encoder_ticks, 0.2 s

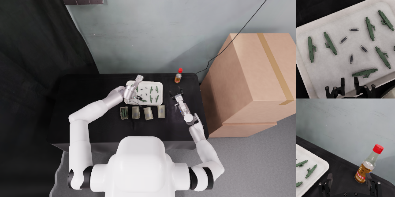R joints 12 35 -26 -80 15 -6 -1, 598 -234 118, 95 30 -10, 32 -88 35, 71. L joints -76 18 96 -64 -111 45 32, 568 53 55, 36 -17 -92, -39 -92 2, 21. Camera -4 -22 1184, 45 -1 -90, 1 -100 1
2184,2451,1752,1135,2219,1978,2032,71,1184,2255,3140,1324,780,2558,2417,21

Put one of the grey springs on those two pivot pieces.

2184,2451,1752,1135,2219,1978,2032,71,1173,2214,3156,1395,828,2574,2338,21
